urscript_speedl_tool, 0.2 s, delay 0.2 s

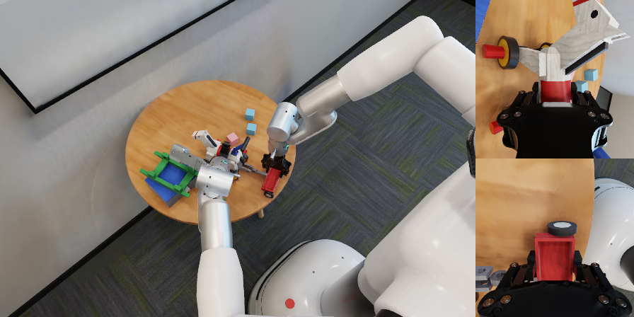R 124 892 473, 5 100 -1, 92 -5 -39, 39. L -40 853 516, 3 68 73, 29 -71 65, 40. Camera 932, 0 86 50, 100 0 0

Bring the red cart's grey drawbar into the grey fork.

speedl(in_tool([0.000, -0.016, -0.001, 0.00, 0.00, 0.00]), a=5) # right
rq_move(255) # right
speedl(in_tool([0.000, 0.000, 0.000, 0.00, 0.00, 0.00]), a=5) # left
rq_move(255) # left
